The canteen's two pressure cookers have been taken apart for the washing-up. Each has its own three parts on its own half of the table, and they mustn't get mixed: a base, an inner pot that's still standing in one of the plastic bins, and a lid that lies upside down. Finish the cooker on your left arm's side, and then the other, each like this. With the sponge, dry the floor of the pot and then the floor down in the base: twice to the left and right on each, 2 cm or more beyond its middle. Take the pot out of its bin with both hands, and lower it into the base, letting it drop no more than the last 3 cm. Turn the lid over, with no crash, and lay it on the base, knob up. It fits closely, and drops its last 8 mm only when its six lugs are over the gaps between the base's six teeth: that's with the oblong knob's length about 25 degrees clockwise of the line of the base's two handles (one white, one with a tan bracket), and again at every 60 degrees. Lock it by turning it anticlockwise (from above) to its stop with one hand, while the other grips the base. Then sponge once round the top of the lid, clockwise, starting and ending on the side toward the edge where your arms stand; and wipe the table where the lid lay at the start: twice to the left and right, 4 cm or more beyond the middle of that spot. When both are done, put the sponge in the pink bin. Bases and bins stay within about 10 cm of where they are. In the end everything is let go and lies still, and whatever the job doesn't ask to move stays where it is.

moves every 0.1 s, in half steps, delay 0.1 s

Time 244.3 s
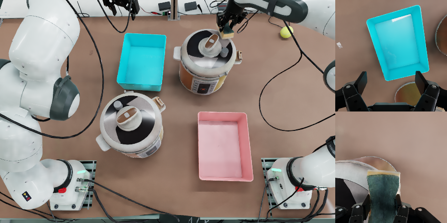C571 R569695418491599494598510520045e629611315 L454671417500600499595499467083e416614305

R563508348506558502490
R555510344508570502490
R537510345506580500490
R521512349504584500490
R500512360504586502490
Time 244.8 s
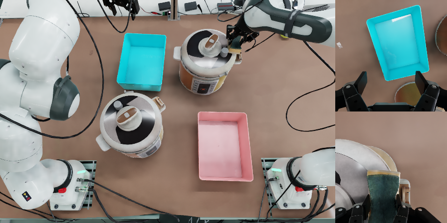C571 R576696396492600501597508478045e633596293 L454671417500600499595499467083e416614305

R480512373504588504490
R460512385504588504490
R445512394502588506490
R427510408502586506490
R415510419504586506490
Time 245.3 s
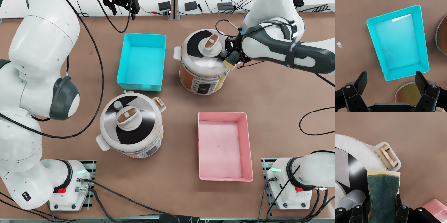C571 R569696378495600507570508429045e632591277 L454671417500600499595499467083e416614305

R402510441504582502490
R393512459504580500490
R386514484504570498490
R376518508502560498490
R387482514498538500490
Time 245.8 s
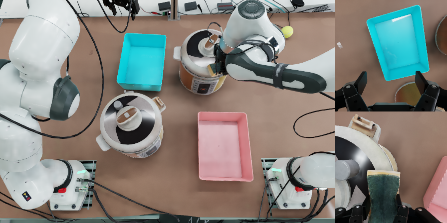C571 R551696369502599513527512404045e629591277 L454671417500600499595500467083e416614305

R400446511494522502490
R434448508494510502490
R462462505
R480486501
R488504498
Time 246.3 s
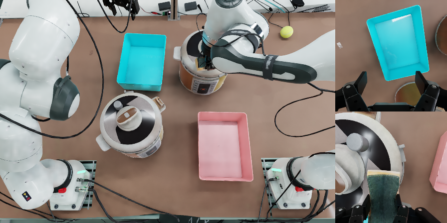C571 R540687371502599511517510402045e626594284 L454671417500600499595500467083e416614305

R488510496
R490510496
R492506500
R496500502
R500498504
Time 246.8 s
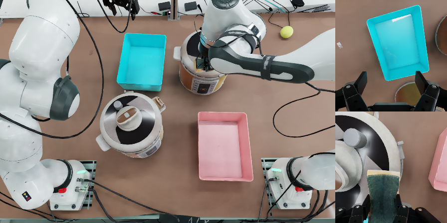C571 R538689370502599510518509402045e625594286 L454671417500600499595500467083e416614305

R502496504
hold
hold
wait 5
R514448498500502502490
R526396497498504502490
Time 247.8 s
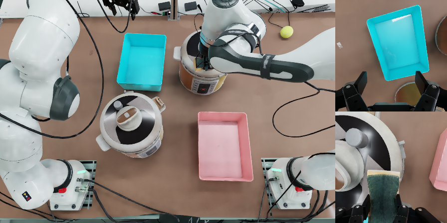C571 R538688371502599510517510402045e626594284 L454671417500600499595500467083e416614305

R576396496496506502490
R618416490494506504490
R655474485494504506490
R673526481496504506490
R679562476496506506490
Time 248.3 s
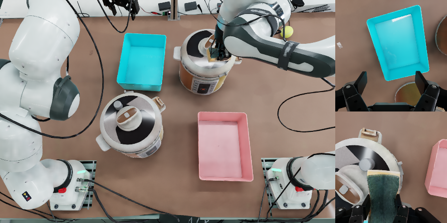C571 R557676373504600507514506401045e630591276 L454671417500600499595500467083e416614305

R675578476498506506490
R671580475500506508490
R669576475502506508490
R667572477502506508490
R667568477502506508490
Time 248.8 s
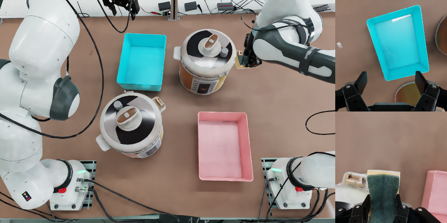C571 R590691373504600503510503401045e635589266 L454671417500600499595500467083e416614305

R665568479502506508490
R663568481502506510490
R661568481502508510490
R659568483504508508490
R657570483504508508490
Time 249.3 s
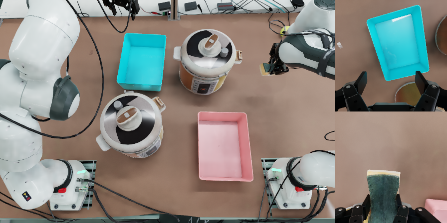C571 R622705372503600500506500400045e639589263 L454671417500600499595500467083e416614305

R655574485504506506490
R640596488502506506490
R626618492502504504490
R592650497500504502490
R566672498
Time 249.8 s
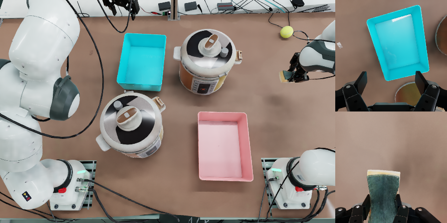C571 R648721370500600501502501400045e642590271 L454671417500600499595500467083e416614305

R538688499500502500490
R520692501500502500490
R514652500
R512608500
R514560502
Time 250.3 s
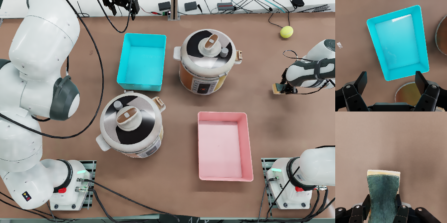C571 R651753369500600499501499400045e645595294 L454671417500600499595500467083e416614305

R514530508
R514516506
R512516504
R512520502
R512524500
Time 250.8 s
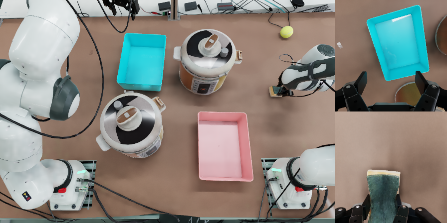C571 R651757370500600499501499400045e646599301 L454671417500600499595500467083e416614305

R512520500
R512514500
R512510500
R512508500
R512508500
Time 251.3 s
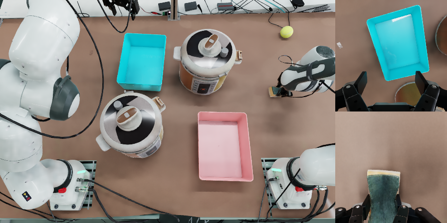C571 R651759370500600499501499400045e646599302 L454671417500600499595500467083e416614305

R510506498
R508506494
R506506492
R504506492
R502506492
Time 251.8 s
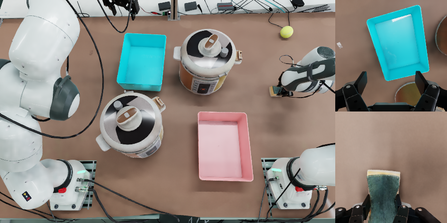C571 R652759371500600501500501400045e647600302 L454671417500600499595500467083e416614305

R500504492
R500504492
R500504492
R500504492
R500504492
R498504492
R498504492
R524508491
R552514492
R584514493
R610514491
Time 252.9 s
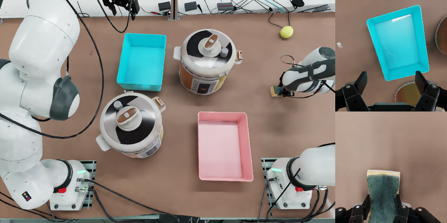C571 R656759371500600502502502400045e648600302 L454671417500600499595500467083e416614305

R608516489
R592516489494504502490
R526516491494504502490
R464512493494502504490
R396508495494502504490
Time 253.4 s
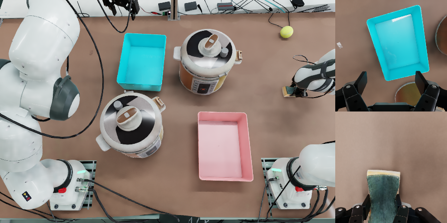C571 R670759370501600502501502400045e652600302 L454671417500600499595500467083e416614305

R344504495494502504490
R300506492494502504490
R274510485494502502490
R303514474494502502490
R341514465492502502490
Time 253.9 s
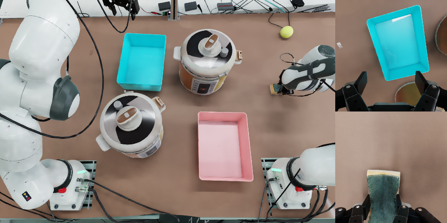C571 R646758374501600503502503400045e646600303 L454671417500600499595500467083e416614305

R427514464492502502490
R497514464494502502490
R567514468494504502490
R621512472494504502490
R661514473494504502490
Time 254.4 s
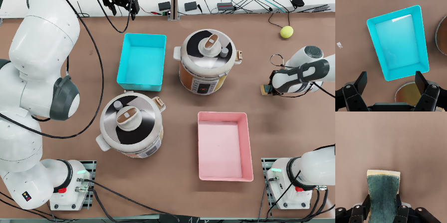C571 R644759373500600503503503400045e644600303 L454671417500600499595500467083e416614305

R683518472494504502490
R655520471492506502490
R619520474492504502490
R531518483492504502490
R460514491492502504490
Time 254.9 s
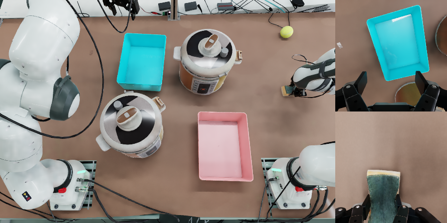C571 R671759371502600503502503400045e651600302 L454671417500600499595500467083e416614305

R390510493494502504490
R336506493494502504490
R296506490494504504490
R272510481492504504490
R303514472492502504490
